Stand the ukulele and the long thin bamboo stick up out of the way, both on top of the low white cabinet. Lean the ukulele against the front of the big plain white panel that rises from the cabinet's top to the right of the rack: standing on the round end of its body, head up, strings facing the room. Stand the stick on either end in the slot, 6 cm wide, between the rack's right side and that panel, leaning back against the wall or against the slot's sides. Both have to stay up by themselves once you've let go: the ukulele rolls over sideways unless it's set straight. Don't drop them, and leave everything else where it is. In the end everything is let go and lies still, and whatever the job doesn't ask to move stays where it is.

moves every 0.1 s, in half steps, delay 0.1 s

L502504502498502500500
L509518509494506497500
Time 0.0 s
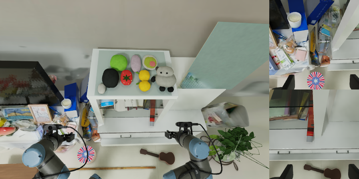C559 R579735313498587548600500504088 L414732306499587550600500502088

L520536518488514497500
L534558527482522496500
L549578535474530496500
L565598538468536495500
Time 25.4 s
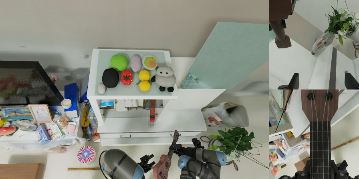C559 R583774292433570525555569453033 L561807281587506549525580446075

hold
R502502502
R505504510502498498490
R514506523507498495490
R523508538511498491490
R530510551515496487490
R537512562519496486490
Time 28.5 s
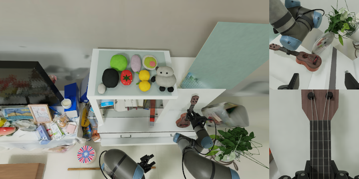C559 R637787374495534594600503505033 L561807281587506550525580446075

R506502505507502495490
R504500502
hold
hold
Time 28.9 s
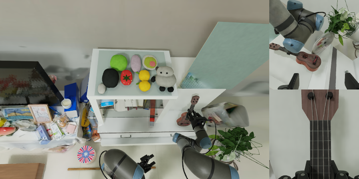C559 R638787374496531595600500504033 L561807281587506550525580446075

hold
hold
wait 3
R499502508
R499506516
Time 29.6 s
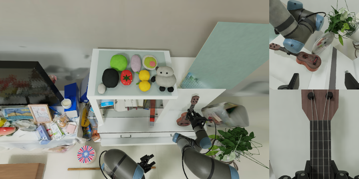C559 R638787374496531595600500504033 L561807281587506550525580446075

R500508520500500498490
R500506518
R501504514
R499506512
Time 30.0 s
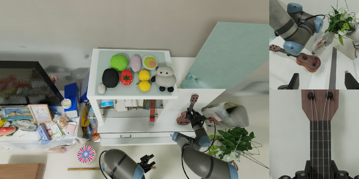C559 R638788378497531595600499504033 L561807281587506550525580446075

R499508510
R499508510
R499506508498500498490
R501506508
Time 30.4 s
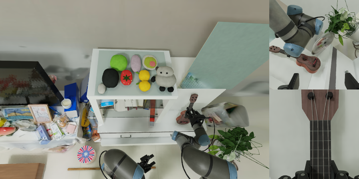C559 R638789380497531595600499504033 L561807281587506550525580446075

R499504506
R501502506
R499504506
R499504506
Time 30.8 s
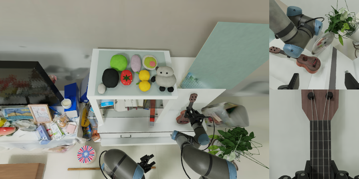C559 R638790381497532595600498504033 L561807281587506550525580446075

R499504506
R500504504
R502504504
R500502504
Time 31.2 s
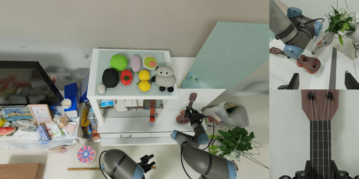C559 R638791382497532595600498504033 L561807281587506550525580446075

R500502504
R500502504
R500504504
R499504506
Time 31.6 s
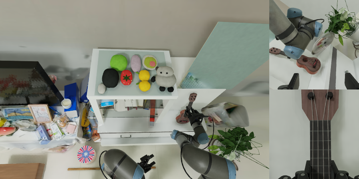C559 R638791382497532595600498504033 L561807281587506550525580446075

R499504506
R502502504
R500502502500500500538
R500500500500500500538
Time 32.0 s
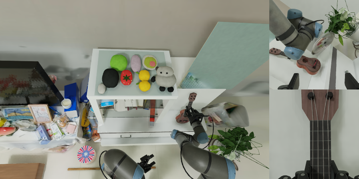C559 R638792383497532595600498504033 L561807281587506550525580446075

R500500500500500500538
R500500500500500500528
R500500500500500500516
hold
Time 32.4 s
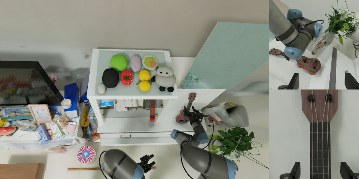C559 R638792383497532595600498504071 L561807281587506550525580446075

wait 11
L497514510498498502500
L487554533491492511500
L468616563480484526500
L442678585466476539500
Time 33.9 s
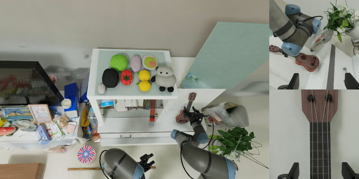C559 R638792383497532595600498504071 L559816286584515553522579443075

L414730591457470550500
L381768578450468560500
L414680544466480541500
L394690521462480543500
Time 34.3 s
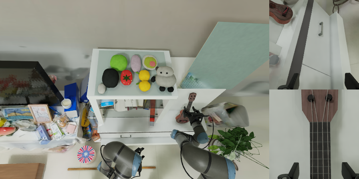C559 R638792383497532595600498504071 L542858300562555556510566425075

L364718496453478550500
L378692493460480545500
L373674463458484540500
L353684433450486544500
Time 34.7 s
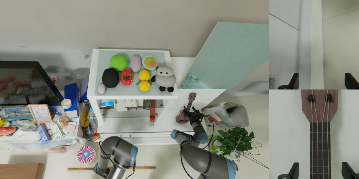C559 R638792383497532595600498504071 L522888298540579546504548413075

L371658438456488538500
L384628423459492534500
L382618403457494534500
L357634373446492539500
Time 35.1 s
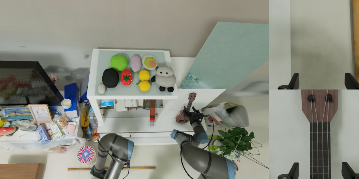C559 R638792383497532595600498504071 L496918283514597519502519402075

L393590394459496528500
L436552432474498518500
L473522469489500509500
L493506491
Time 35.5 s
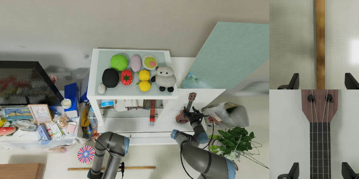C559 R638792383497532595600498504071 L482930269500600500502500400075

hold
hold
hold
L498514500498500500475
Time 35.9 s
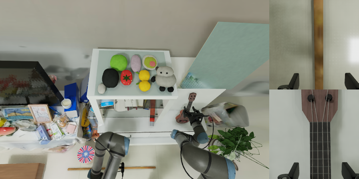C559 R638792383497532595600498504071 L482930268500600500502500400075

L498524502498500500475
L500534504500500500476
L502532504500500498493
L502532504500500498484
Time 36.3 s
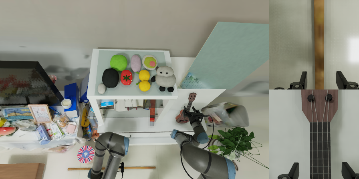C559 R638792383497532595600498504071 L482935269500600500502500400051

L500532502500500500484
L502534500500500500485
L500526498
L500520500
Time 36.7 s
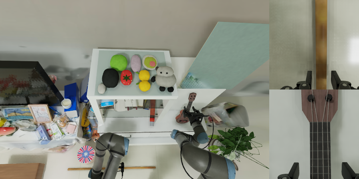C559 R638792383497532595600498504071 L482941269500600500503500400034

L500512500
L502512500
L502506500500500500466
L502504500500500500466
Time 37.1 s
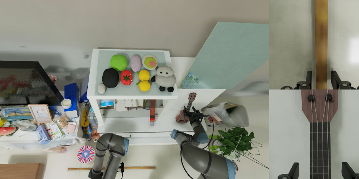C559 R638792383497532595600498504071 L482943269500600500503500400033

L502500500500500500467
L500500500500500500484
L500500500500500500488
L500500500500500500488
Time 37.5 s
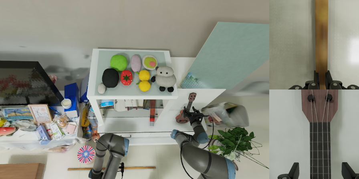C559 R638792383497532595600498504071 L482943269500600500503500400013

L500500500500500500488
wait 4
L500488498
L500478496
L501468494
L501470494
L501468494
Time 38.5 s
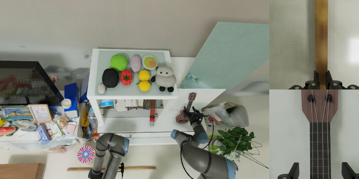C559 R638792383497532595600498504071 L482939268500600500503500400013

L503468494
L503468494
L503468494
L501468494
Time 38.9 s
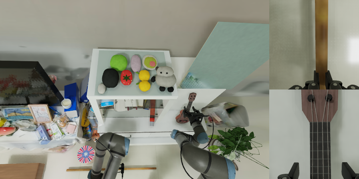C559 R638792383497532595600498504071 L482933266500600500503500400013

L501466494
L501472494
L502484498
L502494500
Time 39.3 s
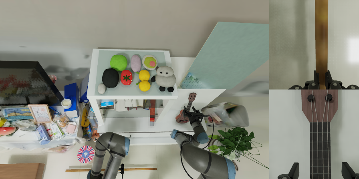C559 R638792383497532595600498504071 L482928265500600500503500400013

hold
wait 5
L510496505500500498490
L540484522501496492490
L587466542501494484490
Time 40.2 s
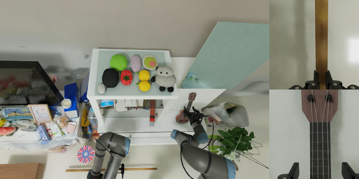C559 R638792383497532595600498504071 L484927266501600500503500400013

L635442558502492478490
L676414556500490474490
L705382544497488470490
L723352522491488465490
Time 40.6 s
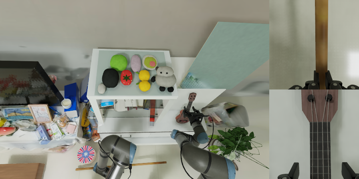C559 R638792383497532595600498504071 L513913276516599500510499400013

L726326492487492467490
L716312461483492468490
L692310439482494472490
L655328428482494476490
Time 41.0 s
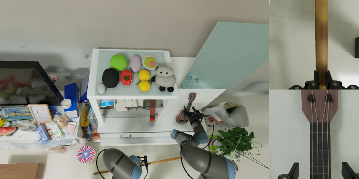C559 R638792383497532595600498504071 L552880271536593492514486402013

L615360432485498483490
L569408452489498491490
L532458479496500496490
L508488497
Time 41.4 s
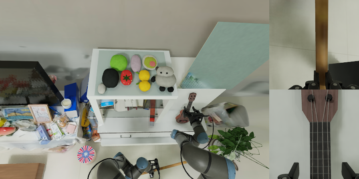C559 R638792383497532595600498504071 L567861261543589486514478403013

hold
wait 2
R500502498
R499504494495504506500
R497508488489506513500
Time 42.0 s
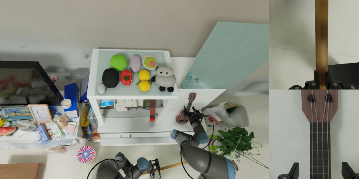C559 R638792383497532595600499504071 L568861261543589487513479403013

R494510479480510522500
R491514471476514526500
R488518459471518532500
R485524446469522535500
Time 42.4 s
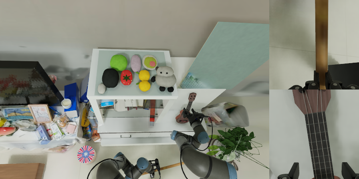C559 R636796378499546589599514494071 L568861261543589487513479403013

R482530432464526539500
R477536420460532539500
R475540403456534538500
R472544389455538536500
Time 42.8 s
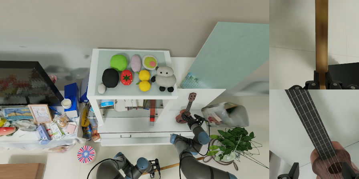C559 R633802364500567575589534470071 L568861261543589487513479403013

R471546373453540534500
R470548361451542530500
R469548349451544528500
R470548343452544524500
